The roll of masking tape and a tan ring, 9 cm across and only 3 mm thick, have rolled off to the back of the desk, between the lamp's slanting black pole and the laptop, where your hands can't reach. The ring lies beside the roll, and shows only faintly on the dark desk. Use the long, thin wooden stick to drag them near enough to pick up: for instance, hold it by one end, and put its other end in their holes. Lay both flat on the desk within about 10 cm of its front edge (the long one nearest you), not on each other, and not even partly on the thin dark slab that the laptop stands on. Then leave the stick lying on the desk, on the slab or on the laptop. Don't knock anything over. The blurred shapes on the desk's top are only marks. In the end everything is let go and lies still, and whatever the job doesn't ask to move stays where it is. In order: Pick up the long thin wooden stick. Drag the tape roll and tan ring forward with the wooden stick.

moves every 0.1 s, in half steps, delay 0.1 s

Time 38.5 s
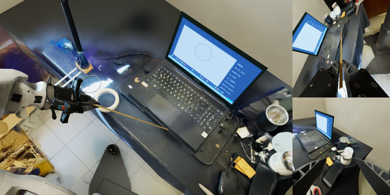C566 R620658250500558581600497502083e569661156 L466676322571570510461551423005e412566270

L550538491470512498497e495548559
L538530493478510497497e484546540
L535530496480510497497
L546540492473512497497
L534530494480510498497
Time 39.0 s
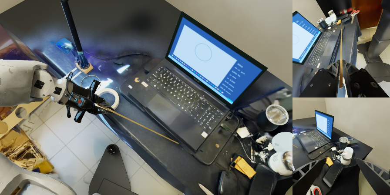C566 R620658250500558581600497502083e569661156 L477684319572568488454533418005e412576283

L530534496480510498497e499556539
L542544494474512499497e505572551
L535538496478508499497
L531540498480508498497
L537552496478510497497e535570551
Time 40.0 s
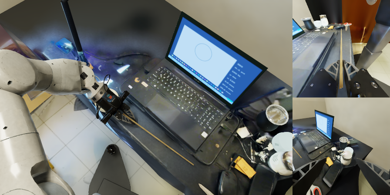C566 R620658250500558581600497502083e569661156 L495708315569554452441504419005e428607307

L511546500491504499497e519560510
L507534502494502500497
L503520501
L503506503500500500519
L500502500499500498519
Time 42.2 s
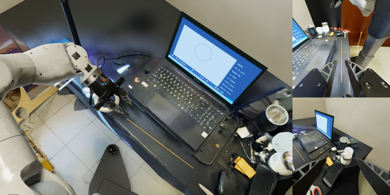C566 R620658250500558581600497502083e569661156 L491689320568551448439500421022e419602301

hold
hold
hold
hold
hold
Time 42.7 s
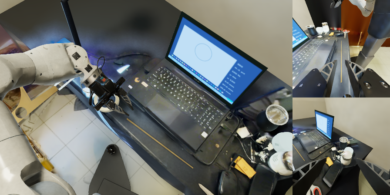C566 R620658250500558581600497502083e569661156 L491689320568551448439500421022e419602301

hold
hold
hold
hold
hold
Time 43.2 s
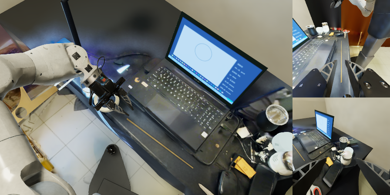C566 R620658250500558581600497502083e569661156 L491689320568551448439500421022e419602301

done
